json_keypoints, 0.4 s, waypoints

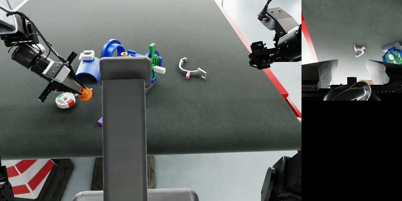R 315 -308 203, 62 16 -77, -26 96 -1, 59. L 371 176 84, -16 -77 -62, 72 -52 46, 14. Camera -163 -18 507, 75 -2 -66, -3 -100 -1
{"right": {"points": [240.3, -327.3, 294.9, 325.5, -346.0, 203.4, 304.6, -269.4, 202.8]}, "left": {"points": [390.0, 268.2, 158.3, 382.9, 167.0, 92.1, 358.8, 184.4, 76.5]}}

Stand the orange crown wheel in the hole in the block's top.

{"right": {"points": [240.5, -327.5, 295.2, 325.6, -346.5, 203.6, 304.5, -269.1, 203.1]}, "left": {"points": [398.9, 242.7, 182.5, 422.4, 139.7, 124.7, 404.2, 142.0, 116.8]}}
